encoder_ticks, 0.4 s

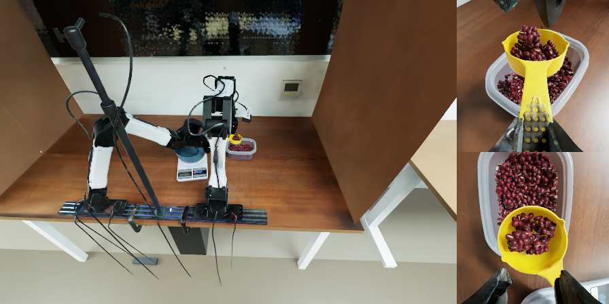R joints -3 112 105 -84 9 89, 372 -295 183, -1 -16 -99, -100 3 1, 30. L joints -56 118 74 16 0 1, 320 -230 139, 49 -73 -47, -83 -56 0, 18. Camera -454 -335 817, 72 6 -69, 6 -100 -2
2010,3321,3245,1092,2154,3060,30,1408,3387,2886,2232,2047,2065,18

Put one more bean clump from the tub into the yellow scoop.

2012,3316,3262,1086,2158,3062,29,1408,3387,2886,2232,2047,2065,3
